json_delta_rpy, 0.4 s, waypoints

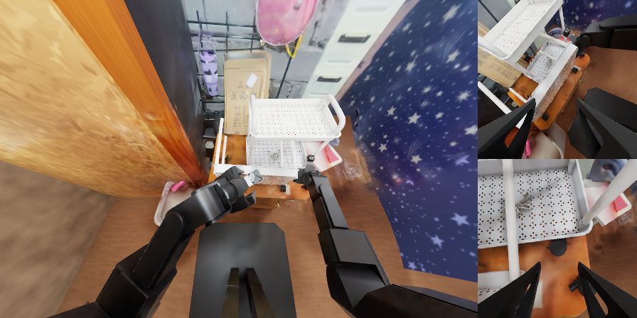R 501 -303 69, 55 -8 -83, -13 -99 1, 59. L 363 -1 319, 52 -54 -66, -83 -50 -25, 66. Base. Camera 217 24 721, 50 0 -87, 0 -100 0

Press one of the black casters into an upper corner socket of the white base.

{"right": {"position": {"x": 0.6, "y": 6.3, "z": -4.4}, "rotation": {"roll": 0.5, "pitch": 0.3, "yaw": 0.0}, "grip": 0.60}, "left": {"position": {"x": 48.4, "y": -61.5, "z": -36.4}, "rotation": {"roll": 12.5, "pitch": 7.8, "yaw": -20.3}}, "base": {"forward": -0.1, "left": 0.0, "turn_left": 0.0}}
